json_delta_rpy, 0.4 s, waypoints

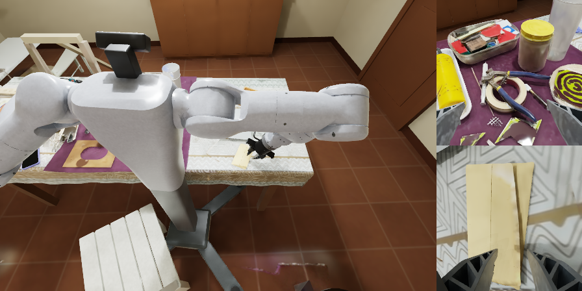R 191 -346 36, 9 39 -92, -24 -89 -40, 27. L 351 398 200, 74 -31 -60, -38 -92 1, 78. Camera -340 -248 821, 59 7 -80, 10 -99 -1

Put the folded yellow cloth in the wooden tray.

{"right": {"position": {"x": 2.4, "y": 2.5, "z": -2.7}, "rotation": {"roll": -10.5, "pitch": 2.4, "yaw": -1.8}, "grip": 0.35}}
